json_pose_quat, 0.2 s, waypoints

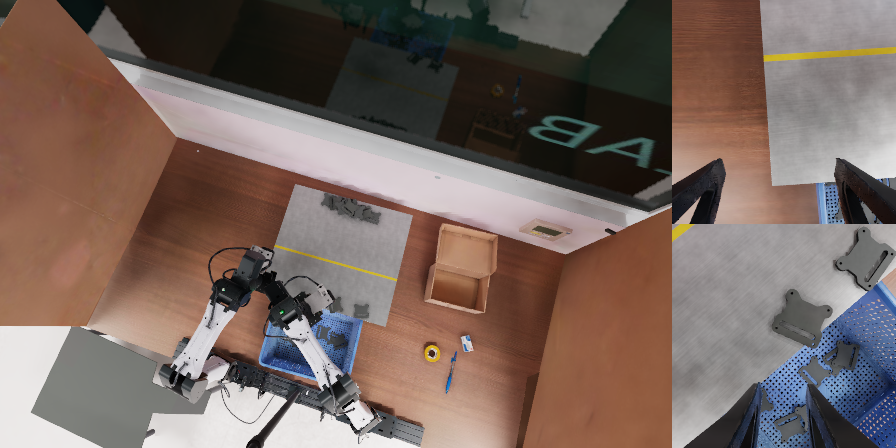R 284 13 193, 28 -30 -91, -62 -79 7, 30. L 336 208 230, 40 -1 -92, -3 -100 0, 70. Camera 228 -86 1475, 25 10 -96, 31 -95 -1
{"right": {"position": [0.284, 0.013, 0.193], "rotation": [0.101, 0.926, -0.312, 0.185], "gripper": 0.030}, "left": {"position": [0.336, 0.208, 0.230], "rotation": [0.004, 0.979, -0.012, 0.206], "gripper": 0.070}}

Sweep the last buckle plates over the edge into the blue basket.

{"right": {"position": [0.294, 0.000, 0.216], "rotation": [0.073, 0.921, -0.332, 0.189], "gripper": 0.029}, "left": {"position": [0.335, 0.208, 0.230], "rotation": [0.003, 0.979, -0.012, 0.205]}}
